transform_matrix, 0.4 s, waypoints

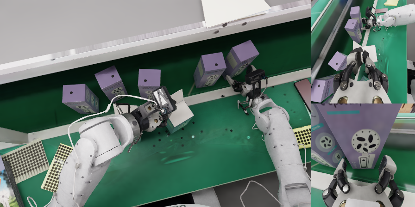R 513 -421 51, 97 19 -17, 19 -98 0, 100. L 376 -80 270, 29 -83 -47, -96 -26 -12, 0. Camera 234 3 921, 24 -6 -97, -22 -97 0
right matrix: 0.166 0.194 0.967 0.513 0.037 -0.981 0.191 -0.421 0.985 0.004 -0.170 0.051; gripper: 0.100
left matrix: 0.024 -0.957 0.288 0.376 -0.488 -0.262 -0.832 -0.080 0.873 -0.121 -0.473 0.270; gripper: 0.000

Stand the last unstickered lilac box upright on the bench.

right matrix: 0.168 0.195 0.966 0.522 0.036 -0.981 0.191 -0.417 0.985 0.003 -0.172 0.047; gripper: 0.060
